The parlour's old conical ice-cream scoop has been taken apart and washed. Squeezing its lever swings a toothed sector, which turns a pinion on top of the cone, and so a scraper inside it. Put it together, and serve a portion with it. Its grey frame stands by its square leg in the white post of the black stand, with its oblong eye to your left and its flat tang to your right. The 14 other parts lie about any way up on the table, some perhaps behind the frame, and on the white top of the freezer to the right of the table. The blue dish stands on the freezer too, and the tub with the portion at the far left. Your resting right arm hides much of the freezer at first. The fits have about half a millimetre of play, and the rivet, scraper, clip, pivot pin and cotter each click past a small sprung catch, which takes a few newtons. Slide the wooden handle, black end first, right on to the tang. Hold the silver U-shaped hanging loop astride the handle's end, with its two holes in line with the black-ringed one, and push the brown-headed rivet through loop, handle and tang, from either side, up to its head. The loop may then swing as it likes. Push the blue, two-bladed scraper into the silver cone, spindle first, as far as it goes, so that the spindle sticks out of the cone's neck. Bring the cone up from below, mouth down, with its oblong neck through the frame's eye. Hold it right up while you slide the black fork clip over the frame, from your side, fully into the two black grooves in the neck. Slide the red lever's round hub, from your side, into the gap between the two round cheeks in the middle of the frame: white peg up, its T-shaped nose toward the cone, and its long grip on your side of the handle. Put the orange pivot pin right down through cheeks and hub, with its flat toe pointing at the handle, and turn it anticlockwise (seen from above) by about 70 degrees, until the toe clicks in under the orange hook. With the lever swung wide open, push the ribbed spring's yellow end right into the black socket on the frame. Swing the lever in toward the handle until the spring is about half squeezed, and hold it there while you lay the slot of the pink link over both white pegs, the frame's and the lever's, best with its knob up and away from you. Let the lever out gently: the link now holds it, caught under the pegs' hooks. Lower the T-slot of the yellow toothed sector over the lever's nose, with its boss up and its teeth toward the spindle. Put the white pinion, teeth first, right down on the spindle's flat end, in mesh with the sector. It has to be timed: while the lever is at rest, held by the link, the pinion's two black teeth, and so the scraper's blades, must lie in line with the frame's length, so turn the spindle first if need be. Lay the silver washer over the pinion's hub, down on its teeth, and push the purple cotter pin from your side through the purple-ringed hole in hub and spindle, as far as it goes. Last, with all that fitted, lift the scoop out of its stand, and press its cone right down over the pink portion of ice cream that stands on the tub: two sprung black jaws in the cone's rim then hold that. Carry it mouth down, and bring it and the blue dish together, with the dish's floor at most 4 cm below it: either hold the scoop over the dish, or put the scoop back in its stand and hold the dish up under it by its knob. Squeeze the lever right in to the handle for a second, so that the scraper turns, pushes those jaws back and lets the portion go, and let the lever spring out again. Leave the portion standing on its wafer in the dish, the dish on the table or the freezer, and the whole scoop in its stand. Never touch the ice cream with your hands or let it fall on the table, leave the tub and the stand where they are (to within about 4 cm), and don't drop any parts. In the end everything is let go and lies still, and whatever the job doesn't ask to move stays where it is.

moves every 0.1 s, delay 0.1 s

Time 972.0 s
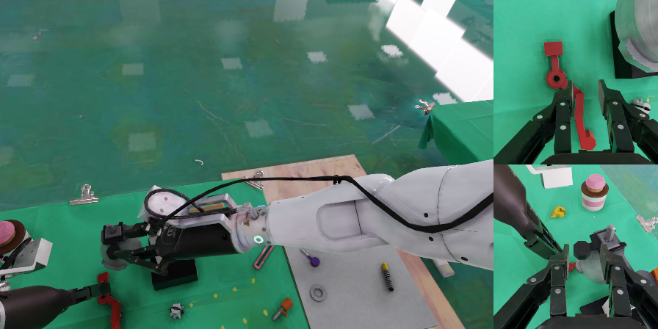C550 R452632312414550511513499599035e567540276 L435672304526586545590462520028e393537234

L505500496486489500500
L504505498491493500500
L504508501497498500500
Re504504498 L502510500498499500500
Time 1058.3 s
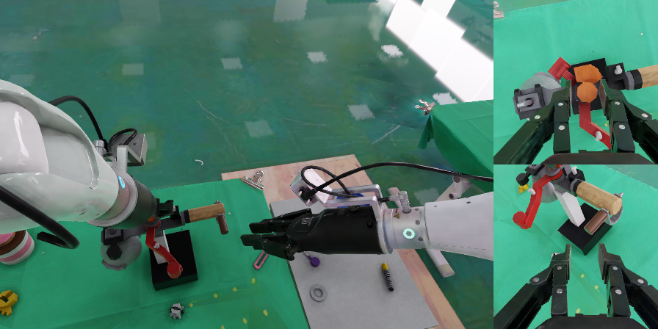C550 R509631319423559525549528583031e601530259 L462632328497589545600500508032e425523255

R527513500501507500500 L498492498
R536520499500510499500 L499488499
R522511500500507499500 L500492500
R521510499500506499500 L500488498
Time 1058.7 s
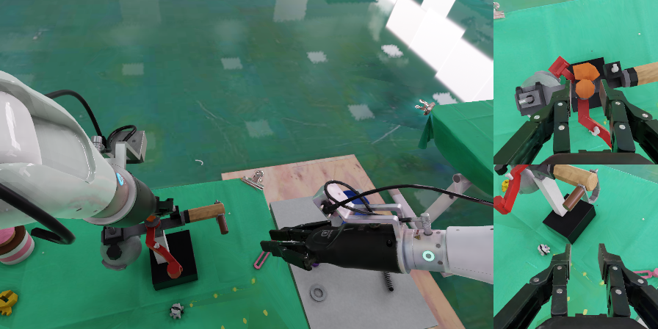C550 R520637318427559534557527577031e607534252 L463629328497589545600499508032e424524254

R527512500501507499500 L499482496e495499498
R536519499500510498500 L500477497e495497498
R522512499500507499500 L499487498
R521511499500506499500e510508484 L499495500
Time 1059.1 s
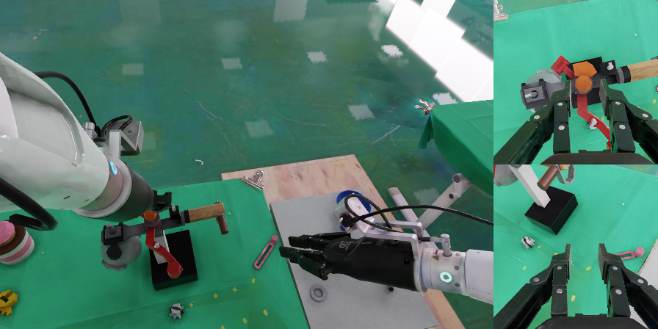C550 R530642318432560541565525572031e612536245 L463623326497589545600499508032e423522254

R527513499501508499500
R537519496501510498500
R524513496499507499500
R522511498499506499500 Le498507500
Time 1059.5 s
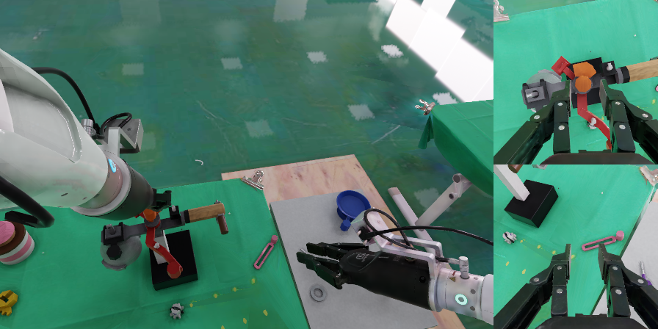C550 R539646318437560548572522566031e615539239 L463623326497589545600499508032e423522254

R526512499501508499500 Le498508500
R535518496500510498500
R523512496499507499500
R522511497500507499500
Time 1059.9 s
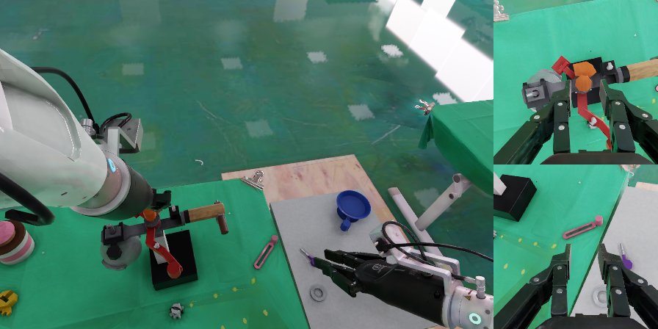C550 R551652317444562555579520557031e618541234 L463622326497589545600499508032e423523254

R527512498501509498500
R535518494499511498500
R521511496499507499500
R521511497500507499500
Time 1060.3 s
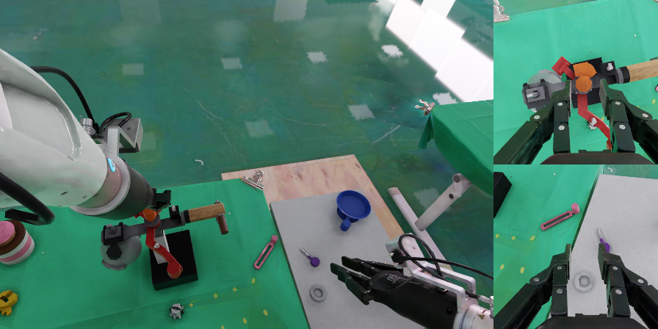C550 R561657316452563562586518548031e619543230 L463622326497589545600499508032e423524254

R527512498501509498500
R534518494499511498500
R518511496499507499500
R518510497500507499500
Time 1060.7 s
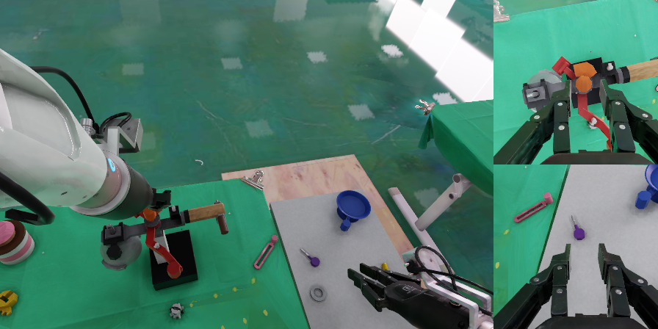C550 R572661315462564567591514538031e619545227 L463622326497589545600499508032e423524254

R525512498501510498500
R533518494500512497500
R517511496500507499500
R517511496500507499500
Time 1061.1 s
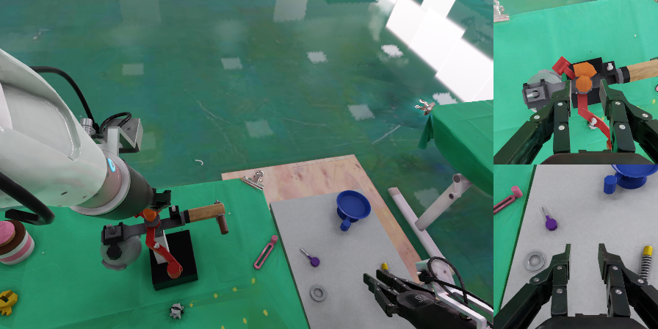C550 R583666314473564572596510527031e619548225 L463622326497589545600499508032e423524254

R526513497501510497500
R531517494500512497500
R527515494500513498500
R525512496501512497500e497515492
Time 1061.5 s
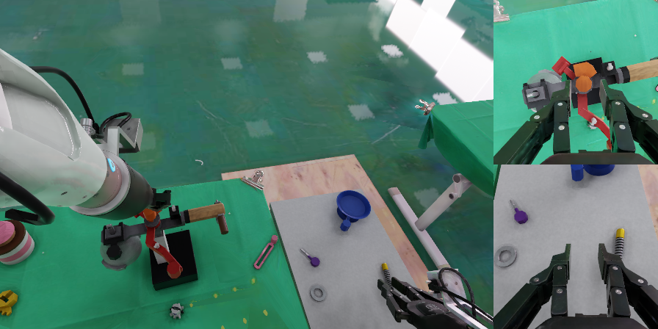C550 R594671313486564575599505514031e618552224 L463622326497589545600499508032e423524254

R520511495500510498500e497514493
R514509495500508499500
R507510500500505499500
R502510504
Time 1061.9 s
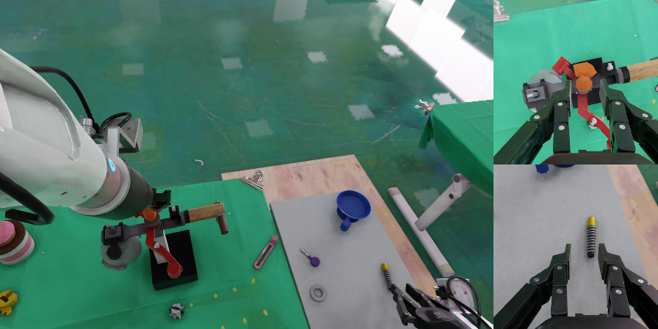C550 R602675311498564577600501501031e617557222 L463622326497589545600499508032e423524254

R501509506500502500500
R501507506
R499507505
R500506505500501500500
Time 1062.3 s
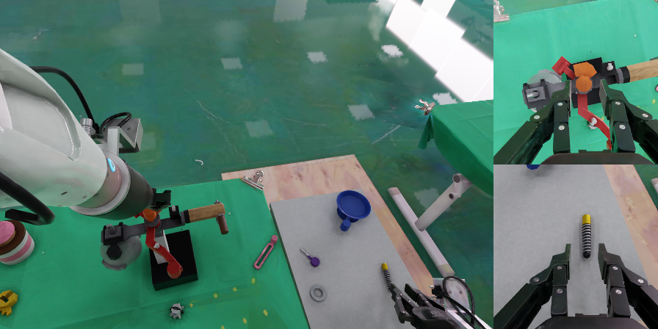C550 R604678313501565576600501499031e615560223 L463622326497589545600499508032e423524254

R499506505
R500506505500501500500
R499504503
R498501503
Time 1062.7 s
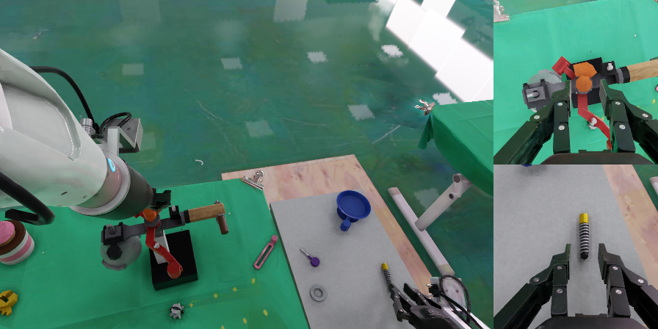C550 R604680314502565576600500497031e614562223 L463622326497589545600499508032e423524254

R499500502
hold
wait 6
R501507507501500500500
R502514514
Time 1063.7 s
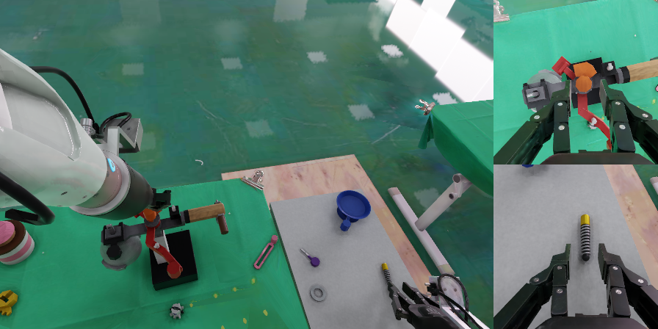C550 R604681314502565576600501497031e614562223 L463622326497589545600499508032e423524254

R498517515
R496517513
R497513509
R496510506
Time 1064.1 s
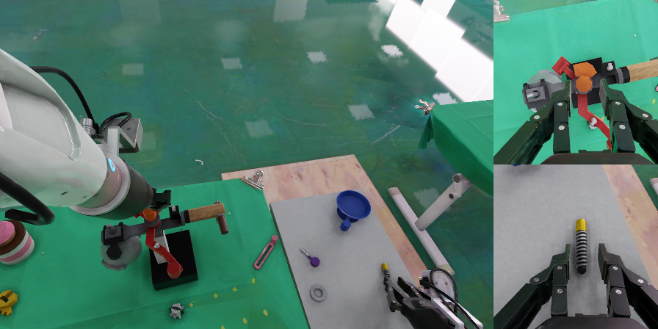C550 R606686320502564577600500497031e609569225 L463622326497589545600499508032e423524254

R497505503501499500470
R497502500500499500470
R498502498500499499481
R500502497499500500489
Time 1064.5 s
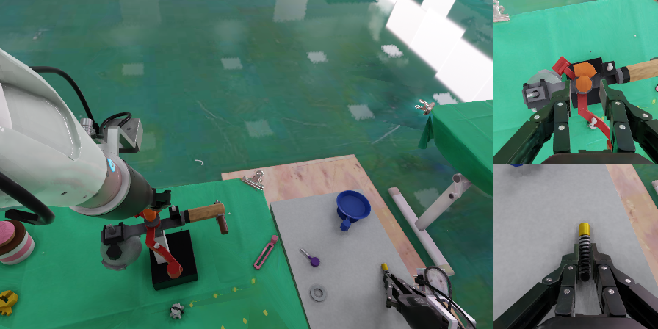C550 R605688322502563578600500497013e607571226 L463622326497589545600499508032e423524254

R500502497499500500489
R500502497499500500489
R500494498
R500487498
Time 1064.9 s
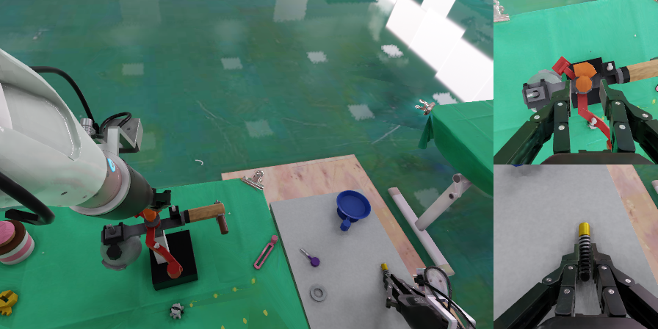C550 R604688322502564577600500498013e608570226 L463622326497589545600499508032e423524254

R503475501
R506466504
R507476505
R507489504
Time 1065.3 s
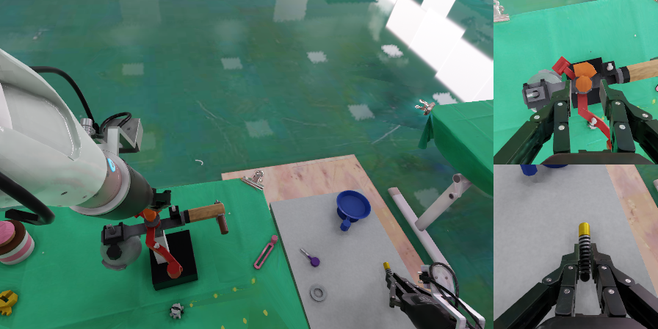C550 R603681321501564576600501498013e612564226 L463622326497589545600499508032e423524254

R503496503
R502497503
R502497503
R502497503
R501497502
R501498502
hold
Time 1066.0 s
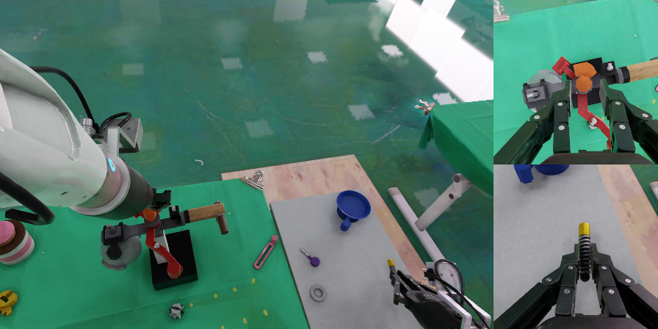C550 R605679321502564577600500497013e613562226 L463622326497589545600499508032e422524254

hold
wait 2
R485497498500499504490 L499499499499503496500
R470494497500498508490 L497497498498507492500
R463492496500497510490 L495497498497506489500
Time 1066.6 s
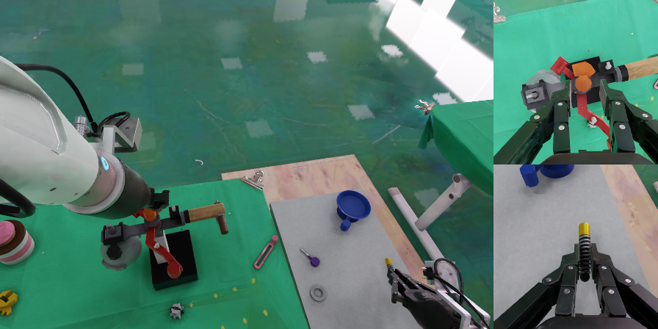C550 R601678322499564577600505498013e613562226 L462622326502589545600497503032e419524252

R478495496500498507490 L498498499498503492500
R478495496500497506490 L503501493499503493500
R471494495500497508490 L509503487498506491500
R464493495499497510490 L507505484497507489500
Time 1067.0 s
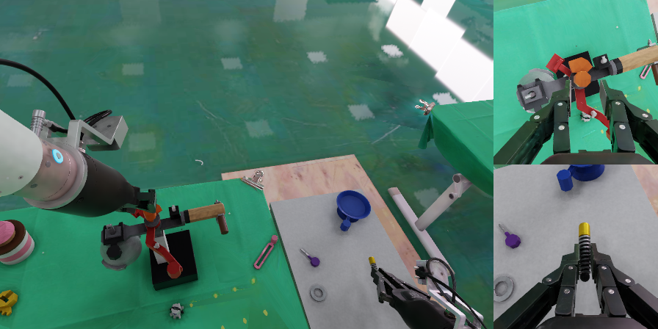C550 R589675321489562577599517501013e614560225 L462622324515590541599485496032e409526247

R477496496499498506490 L505502491498504492500
R477494498500498506490 L505505492500503492500
R470491498500498508490 L509507491501505490500
R463491496500497509490 L506511487500505489500
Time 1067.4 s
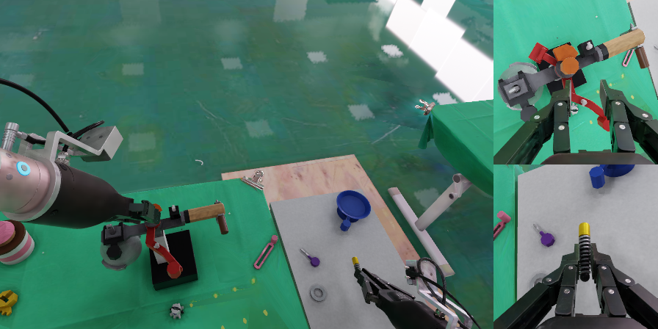C550 R577673319479561576596528503013e615560225 L465624319529588538596474487032e401531242

R476494498500498506490 L505505493500503492500
R476494498500498506490 L503506498501502492500
R468492497500497509490 L505507501503504490500
R461491496500496510490 L501512499503504489500
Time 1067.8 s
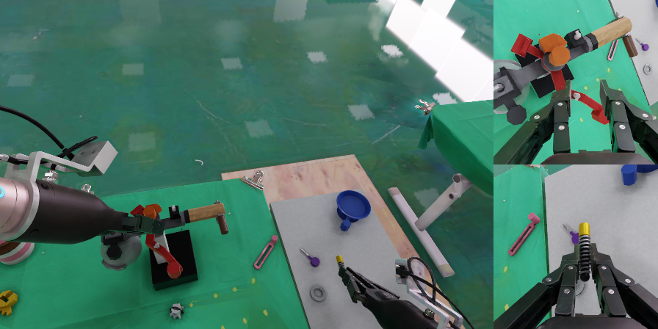C550 R567669318471559576592538506013e615560225 L467627317542583537591463480032e395538235

R474495497500497506490 L501507501502502492500
R473494496500498507490 L500502501500499496500
R467492495499498509490 L502498502
R461491495499497509490 L501498501
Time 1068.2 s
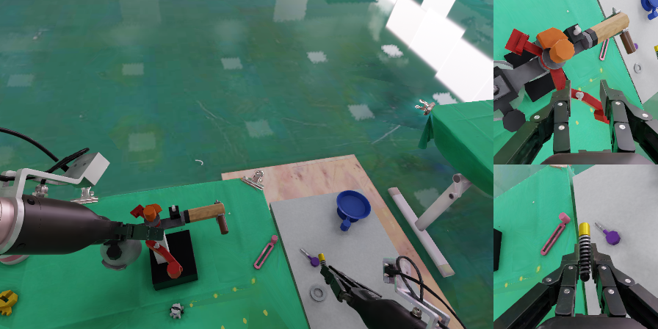C550 R555666317462555574587549508013e614561226 L467630316550578537587456477032e393544231

R474494497500498506490 L501498501
R473494496500498507490 L501498501
R468493495499497508490 L501499501
R461491494499497509490
